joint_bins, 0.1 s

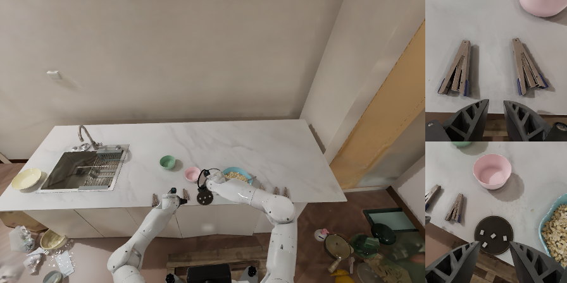R joints 11 -66 -18 -78 133 38 -39, 587 -11 200, 47 20 -86, 39 -92 0, 31. L joints 38 -55 -33 -78 -96 45 48, 584 187 48, 52 -1 -85, -4 -100 -1, 16. Camera -65 -10 1250, 69 -4 -72, -8 -100 -2

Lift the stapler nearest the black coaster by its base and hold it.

128 128 128 128 128 128 128 104 126 126 133 130 125 122 131 51
